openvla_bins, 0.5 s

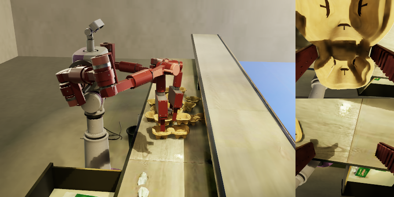R 68 131 1584, 3 94 34, 8 34 -94, 92. L 143 100 1837, -11 95 28, 15 29 -94, 81. Camera 851, 0 -94 -34

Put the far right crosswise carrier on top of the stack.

128 128 128 128 128 128 255 123 135 118 133 141 134 215
